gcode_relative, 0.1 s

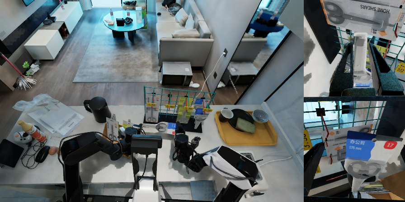R 354 -148 282, 91 7 -41, -41 -3 -91, 101. L 379 57 265, 88 -24 -41, 41 -6 91, 19. Camera -43 -19 1051, 62 2 -79, 6 -100 1

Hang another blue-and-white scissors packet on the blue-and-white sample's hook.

T1 G91 G1 X4.1 Y0.3 Z-1.3 A0.0 B0.0 C0.0 S100.7
T2 G91 G1 X0.4 Y-5.5 Z-0.7 A-1.5 B0.7 C0.8 S0.0
